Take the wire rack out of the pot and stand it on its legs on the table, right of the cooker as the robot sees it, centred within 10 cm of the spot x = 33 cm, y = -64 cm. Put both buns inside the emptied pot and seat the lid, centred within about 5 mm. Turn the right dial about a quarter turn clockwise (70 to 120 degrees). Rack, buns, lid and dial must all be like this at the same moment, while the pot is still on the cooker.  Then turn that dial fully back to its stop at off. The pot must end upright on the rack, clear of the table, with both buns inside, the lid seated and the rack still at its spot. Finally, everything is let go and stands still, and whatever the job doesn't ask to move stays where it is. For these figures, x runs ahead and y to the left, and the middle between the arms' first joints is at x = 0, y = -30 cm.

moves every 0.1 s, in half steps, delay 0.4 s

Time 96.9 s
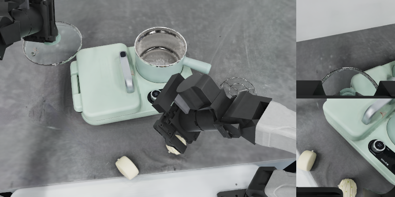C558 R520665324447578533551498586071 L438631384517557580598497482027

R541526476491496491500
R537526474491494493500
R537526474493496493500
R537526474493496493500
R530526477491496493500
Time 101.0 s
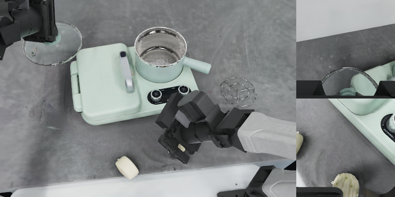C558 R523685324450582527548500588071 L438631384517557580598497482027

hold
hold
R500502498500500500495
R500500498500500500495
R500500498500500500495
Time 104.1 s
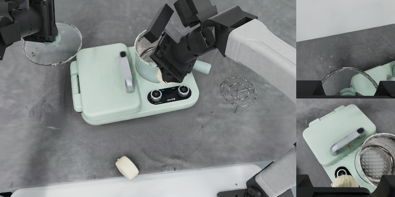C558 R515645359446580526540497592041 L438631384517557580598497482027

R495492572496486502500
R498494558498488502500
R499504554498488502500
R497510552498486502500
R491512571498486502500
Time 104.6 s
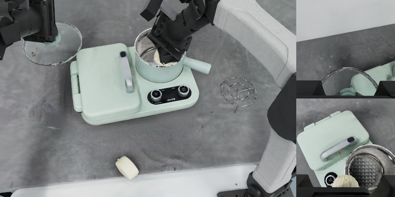C558 R513642372445581520533499594041 L438631384517557580598497482027

R496512556498488502500
R497534534498490502500
R495554512496492502500
R485572513498494504500
R484556516500494504500
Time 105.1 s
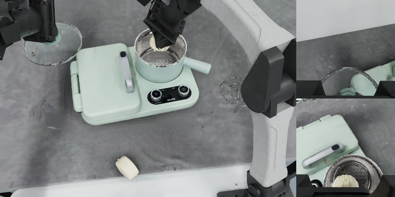C558 R511645386444581518528499596041 L438631384517557580598497482027

R482554520504496504500
R478546522505496507500
R478548516505496507500
R477544512504496504500
R479530512504496504500
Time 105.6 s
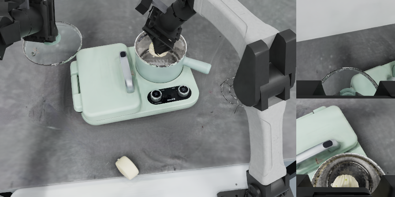C558 R511655388446583513527502596041 L438631384517557580598497482027

R481524512504496504500
R485524511
R489528507
R489530505
R490530503
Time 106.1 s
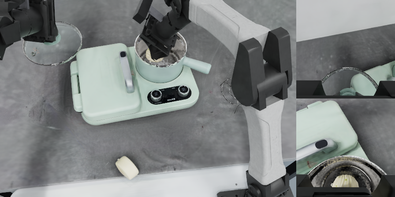C558 R508664391445582514526501597041 L438631384517557580598497482027

R490530503
R490528501
R492522501
R492516501
R494512501
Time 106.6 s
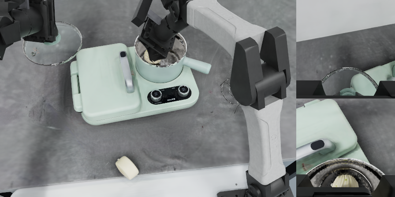C558 R507667392444581515525499597041 L438631384517557580598497482027

R494512501
R494512499
R496512500
R496510498
R496506498
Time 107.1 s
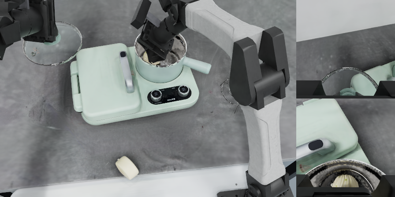C558 R506669392444581515525499597041 L438631384517557580598497482027

hold
hold
hold
hold
hold
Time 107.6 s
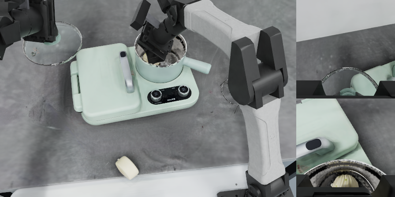C558 R506670392444581515525500597041 L438631384517557580598497482027

hold
R500500500500500500521
R502500500500500500521
R502500500500500500515
hold
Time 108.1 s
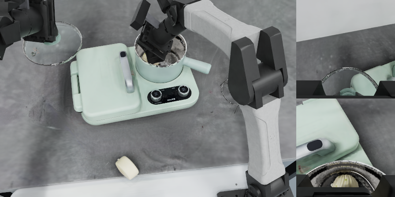C558 R506670392443581514525500597041 L438631384517557580598497482027

hold
hold
R510468499
R516438498
R529394495500504498500
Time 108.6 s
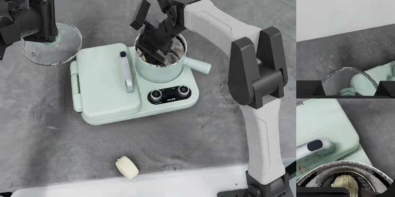C558 R506670392443581514525501597064 L438631384517557580598497482027

R533356493502508498500
R544354462501514494510
R556368427497520490510
R557408397491522485507
R549436390493524485500
R535460391495522487500
R524476420497518490500
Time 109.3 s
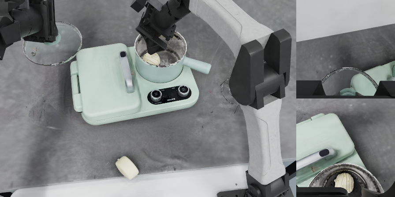C558 R507653391443581516527500596070 L438631384517557580598497482027

R515480433501518492500
R512482437505520492500
R510484421505520492500
R506478438507518495500
R495482447508518497500
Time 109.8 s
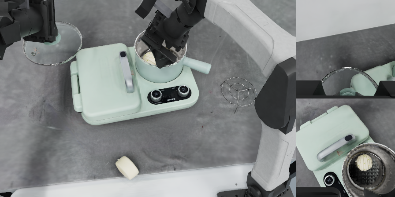C558 R513645372450585516536503593074 L438631384517557580598497482027

R491494451508520497500
R486508436507520495500
R489502451506518497500
R487498454508520499500
R482500458510522501500
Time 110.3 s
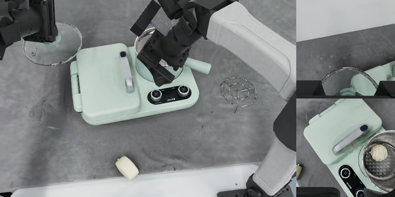C558 R512646356456588517543504590074 L438631384517557580598497482027

R481508446508522499500
R482502456508518499500
R482502458508520501500
R482504458508522501500
R481510446508524501500
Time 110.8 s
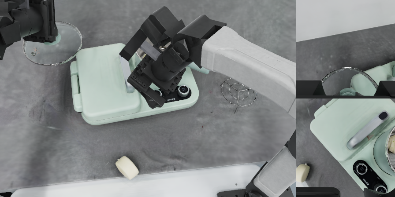C558 R508651344461590518549503587074 L438631384517557580598497482027

R482504456508518501500
R480504456508520501500
R478504456508522503500
R477512447506524501500
R482508456506520503500
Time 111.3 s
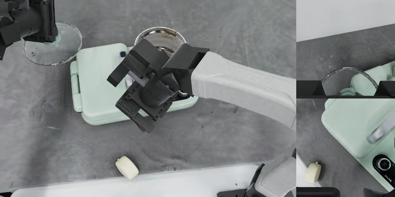C558 R503658329467592519554502584074 L438631384517557580598497482027

R482510460506522501500
R480512464506522501500
R480516462504520498500
R482518462504518498500
R490516477504516498500
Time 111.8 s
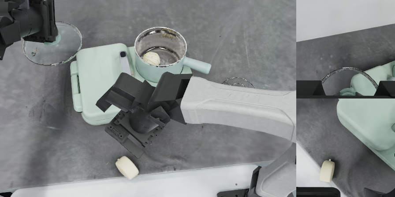C558 R498663316470593521560501580074 L438631384517557580598497482027

R493510485504514498500
R493506491504512500500
R493506491504512500500
R493504491504510500500
R493504491506508501500
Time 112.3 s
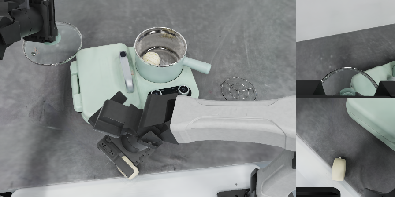C558 R494666307473594523565501576074 L438631384517557580598497482027

R495504493506508499500
R495504493506506499500
R496502498504506498500
R498498504504506500500
R499494508506504501500
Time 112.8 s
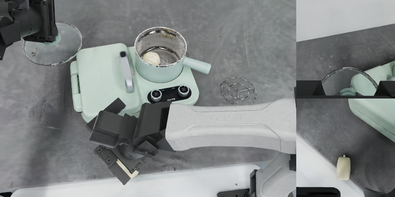C558 R493668303474594523568501573074 L438631384517557580598497482027

R499492510506504501500
R499492510506504501500
R499492508506502501500
R499494508
R498494504
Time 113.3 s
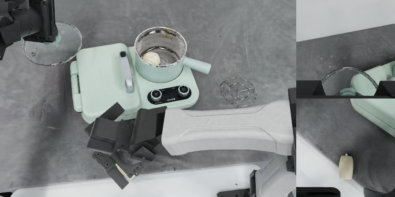C558 R492669302476594523569500572074 L438631384517557580598497482027

R498494502
R498494502
R498494500
R498494500
R498494500
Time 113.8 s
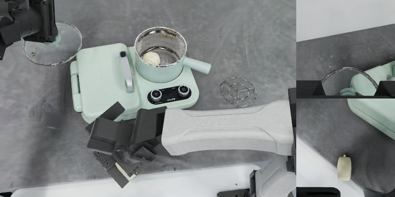C558 R492669303476594526570498571074 L438631384517557580598497482027

R498494500
hold
hold
hold
hold
R487516513500500502495
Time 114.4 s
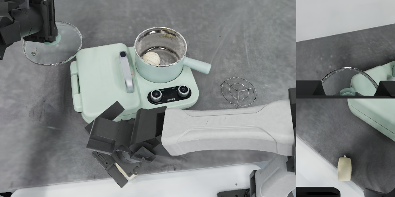C558 R492669303476593526570498571074 L438631384517557580598497482027

R473530523500500502495
R472532523500500502490
R472542521498500500494
R476542518498498502495
R476540516500498504505
R478538514
R489540511
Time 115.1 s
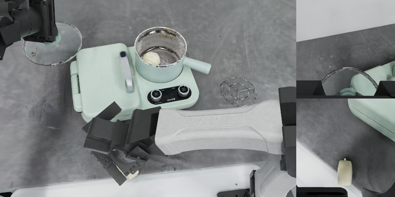C558 R490672304477594526570497571061 L438631384517557580598497482027

R497542508
R505544507
R508542505
R508542505
R506540505
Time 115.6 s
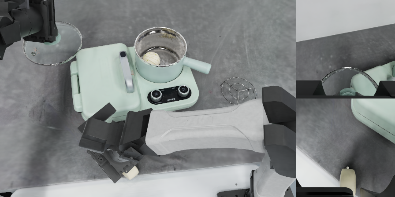C558 R486676306474593527570499571060 L438631384517557580598497482027

R506536505
R508530505
R510526505
R510524503
R512524503
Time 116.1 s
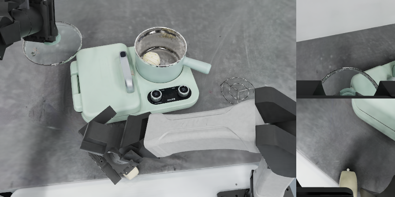C558 R485680306474593527570499571060 L438631384517557580598497482027

R512524503
R510522503
R504514500
R500504498
hold
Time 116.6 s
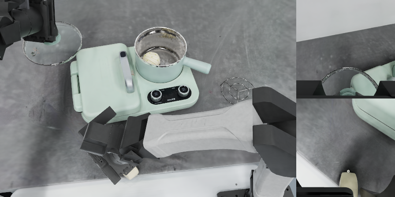C558 R486681307474593527570499571060 L438631384517557580598497482027

hold
hold
hold
R500498500500500500495
R500498500500500500495
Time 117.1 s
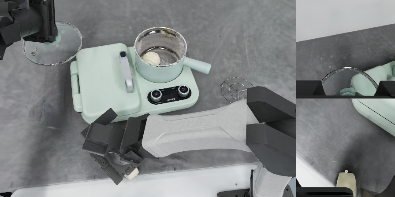C558 R486683307475593526570499571060 L438631384517557580598497482027

R500498500500500500490
R500498500500500500490
R500498500500500500495
R500498500500500500490
R500498500500500500490
R500498500500500500490
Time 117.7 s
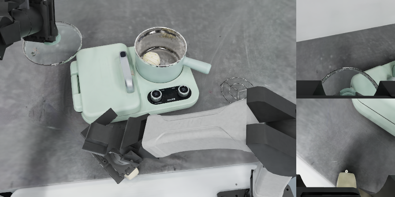C558 R486683307475593526570499571053 L438631384517557580598497482027

R500498500500500500490
R500498500500500500490
R500498500500500500490
R500498500500500500495
R500498500500500500495
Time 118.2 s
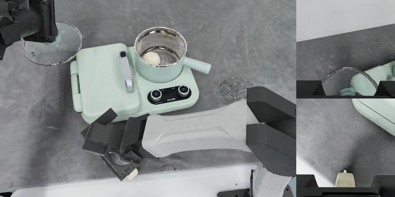C558 R486683307475593526570499571029 L438631384517557580598497482027

R500466500500502500495
R500434500502506498505
R504396522504512496500
R507368545508518499500
R519384568510522497500
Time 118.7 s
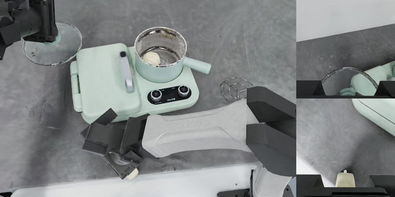C558 R487683307476593526570498571024 L438631384517557580598497482027

R538416580509520493500
R548446581507518489500
R542468559505510486500
R532464560505506490500
R524458565507506493500
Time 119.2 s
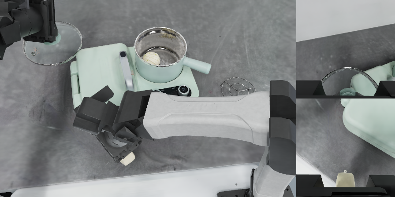C558 R485665313476593529574498567024 L438631384517557580598497482027

R524454577507506493500
R519468566505506492500
R522474563503506490500
R526476563503504488500
R527468573503506488500
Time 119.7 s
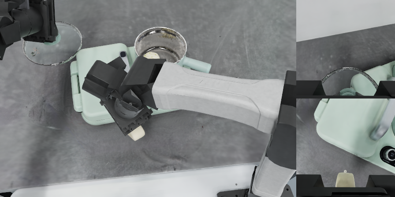C558 R491658325483593532579494561024 L438631384517557580598497482027

R522472563505506492500
R522472563503506492500
R526474563503504490500
R525470573503506488500
R524476563503506490500
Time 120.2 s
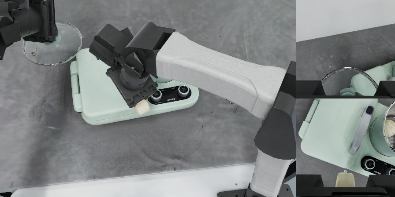C558 R495650341486592536583491555024 L438631384517557580598497482027

R526478561503506490500
R530482563501506488500
R530482577501508488500
R528488565501508490500
R532498564505508490500
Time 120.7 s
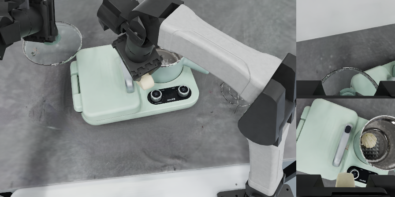C558 R498642354489592539586489550024 L438631384517557580598497482027

R534506564507508491500
R532508582513510493500
R525508573513510495500
R524512581517512496500
R517514586518512498500
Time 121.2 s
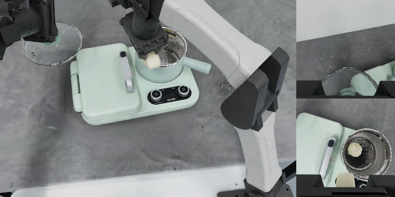C558 R502638367493591541588487545024 L438631384517557580598497482027

R516516598522512500500
R513514588520510502500
R517536572510508497500
R514558556501506492500
R515584548491504487500
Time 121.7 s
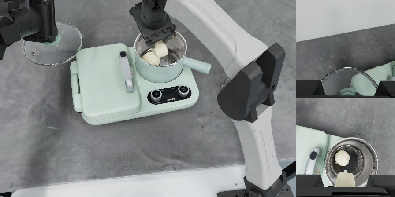C558 R507640378497589545590483539024 L438631384517557580598497482027

R514576538491502487500
R515574528491502489500
R512560521493500493500
R510558517495500493500
R509562515493500493500
